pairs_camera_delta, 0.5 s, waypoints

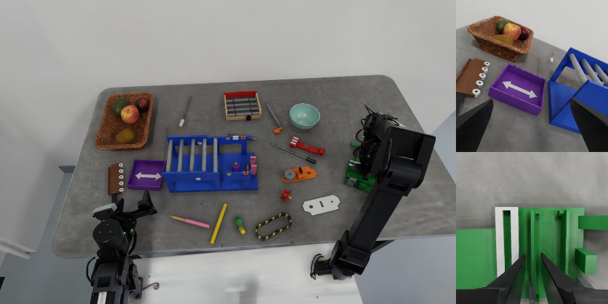R 495 72 961, 25 64 73, -41 75 -51, 17. L -290 142 817, -3 -63 77, 92 -33 -23, 87. Camera 865, -1 -57 -82

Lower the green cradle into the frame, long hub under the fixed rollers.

R: position x=+0 y=+0 z=+1 rotation rx=+0.3 ry=-0.2 rz=+0.1 grip=-17 | L: position x=+0 y=+0 z=+0
